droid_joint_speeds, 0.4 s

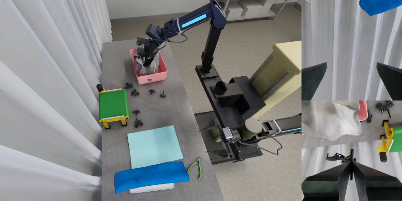R joints -15 94 64 -20 -1 -1, 420 -365 258, 62 -15 -77, 23 97 0, 4. L joints -1 4 0 -2 0 -5, 247 251 290, 99 -1 -10, 0 100 -9, 86. Camera 514 405 934, -10 -53 -84, -98 19 0

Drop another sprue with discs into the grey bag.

[-0.34, 0.08, 0.01, 0.07, -0.03, -0.04, 1.00, 0.00, 0.00, 0.00, 0.00, 0.00, 0.00, 0.00]
